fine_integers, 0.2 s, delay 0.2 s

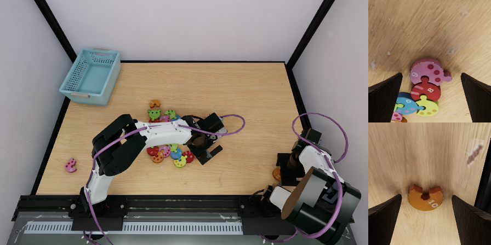R 126 -394 18, -3 -25 -97, -99 11 0, 75. L 220 -63 21, 19 -26 -94, -82 -57 -1, 88. Camera -119 -3 849, 50 0 -86, 0 -100 0
12638,-39427,1759,19594,-21945,2528,7465,21953,-6279,2136,26247,-13701,4489,8793

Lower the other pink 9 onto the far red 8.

12640,-39427,1759,19594,-21946,2535,7488,23043,-7268,8719,25829,-12945,5978,8920
